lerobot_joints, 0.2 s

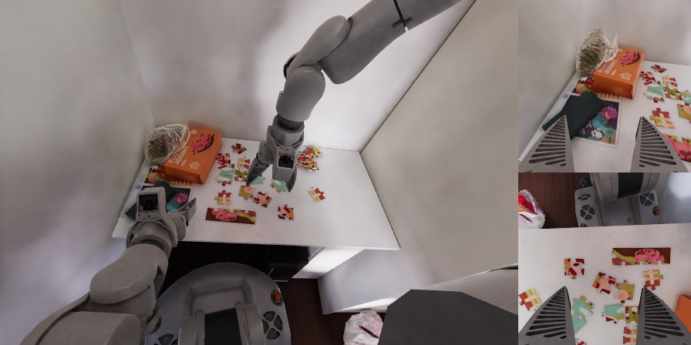R joints 84 -27 -158 -121 9 11 36, 392 -165 115, 0 0 -100, 23 97 0, 119. L joints 98 -2 25 -155 9 58 18, 375 117 84, 77 0 -64, 0 -100 0, 119. Base. Head -14 52. Camera 54 9 625, 59 -23 -77, -19 -97 15
{"right_j1.pos": 83.7, "right_j2.pos": -27.1, "right_j3.pos": -157.9, "right_j4.pos": -120.5, "right_j5.pos": 8.7, "right_j6.pos": 11.4, "right_j7.pos": 36.2, "right_grip.pos": 99, "left_j1.pos": 97.7, "left_j2.pos": -1.5, "left_j3.pos": 25.4, "left_j4.pos": -155.0, "left_j5.pos": 8.7, "left_j6.pos": 58.3, "left_j7.pos": 17.5, "left_grip.pos": 99, "forward.pos": 0.0, "left.pos": 0.0, "turn_left.pos": 0.0, "pan.pos": -13.9, "tilt.pos": 51.7}

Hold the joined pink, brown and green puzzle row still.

{"right_j1.pos": 83.7, "right_j2.pos": -27.1, "right_j3.pos": -157.9, "right_j4.pos": -120.5, "right_j5.pos": 8.7, "right_j6.pos": 11.5, "right_j7.pos": 36.2, "right_grip.pos": 99, "left_j1.pos": 97.7, "left_j2.pos": -1.5, "left_j3.pos": 25.4, "left_j4.pos": -155.0, "left_j5.pos": 8.7, "left_j6.pos": 58.3, "left_j7.pos": 17.5, "left_grip.pos": 99, "forward.pos": 9.1, "left.pos": 1.4, "turn_left.pos": 0.1, "pan.pos": -13.9, "tilt.pos": 51.5}
